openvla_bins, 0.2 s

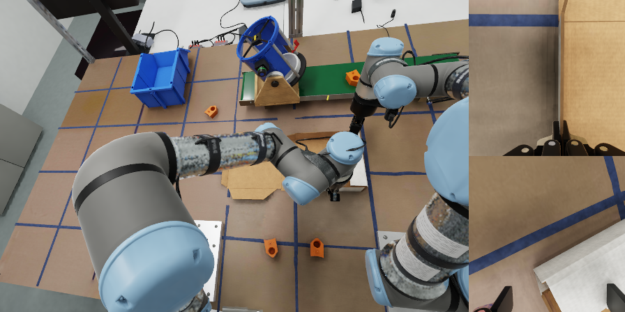R 420 -73 856, 7 66 75, -49 68 -54, 88. L 318 108 803, 21 41 89, 6 -91 41, 4. Camera 859, -22 -41 -89

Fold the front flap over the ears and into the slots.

131 131 126 136 141 154 255 128 128 128 128 128 128 0
